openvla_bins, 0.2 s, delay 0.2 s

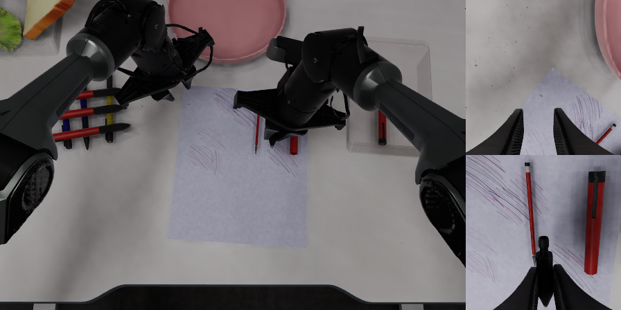R 64 -37 888, -27 38 89, 96 18 21, 12. L -89 -107 905, 14 26 96, 81 -59 4, 24. Camera 864, 0 -37 -93

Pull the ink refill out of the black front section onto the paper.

121 134 139 127 123 129 0 92 123 126 118 109 68 65
